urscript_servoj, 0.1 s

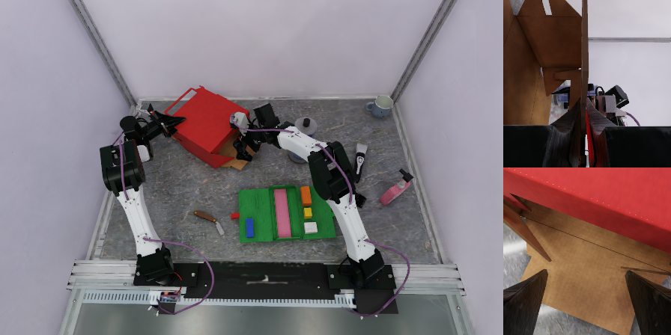R joints 31 140 110 -17 -34 -28, 464 80 45, 19 78 -59, 96 -26 -4, 86. L joints 18 138 81 58 65 -91, 543 302 124, 68 -73 0, 0 0 100, 2. Camera -153 -5 970, 50 4 -87, 2 -100 -4
servoj([0.5425, 2.4372, 1.9241, -0.2910, -0.5997, -0.4816]) # right
rq_move(0) # right
servoj([0.3135, 2.4127, 1.4187, 1.0184, 1.1284, -1.5940]) # left
rq_move(248) # left

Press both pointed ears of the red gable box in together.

servoj([0.5460, 2.4307, 1.8949, -0.2524, -0.5816, -0.4658]) # right
rq_move(255) # left
